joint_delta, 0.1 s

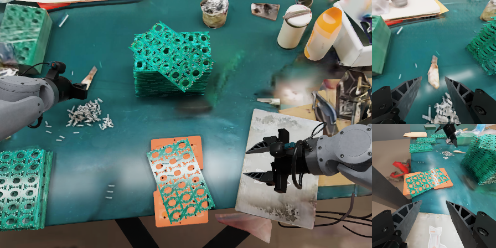R joints 15 -28 -60 -99 56 -15 35, 335 -162 125, 5 73 -68, 100 -7 0, 50. L joints 29 -29 8 -79 -92 14 12, 533 327 52, 64 -10 -77, -15 -99 0, 48. Camera 101 -39 858, 40 5 -92, 12 -99 0

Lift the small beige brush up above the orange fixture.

R500500500500500500500501 L511476496521478489528500
